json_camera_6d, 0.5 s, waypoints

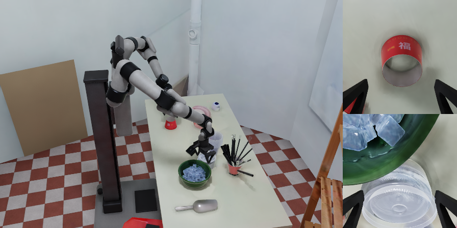R 178 243 1819, 4 85 52, -60 -39 70, 87. L -2 6 2105, -1 82 57, -95 -19 26, 83. Camera 1285, 0 -83 -56
{"right": {"position": [0.178, 0.243, 1.819], "rotation": [-0.801, 0.338, -0.494, -0.597, -0.394, 0.699], "gripper": 0.087}, "left": {"position": [-0.002, 0.006, 2.105], "rotation": [-0.324, 0.537, -0.779, -0.946, -0.188, 0.264], "gripper": 0.083}}

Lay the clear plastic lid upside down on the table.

{"right": {"position": [0.176, 0.245, 1.813], "rotation": [-0.800, 0.335, -0.497, -0.598, -0.395, 0.697], "gripper": 0.083}, "left": {"position": [-0.002, 0.006, 2.105], "rotation": [-0.323, 0.526, -0.786, -0.946, -0.183, 0.266], "gripper": 0.084}}
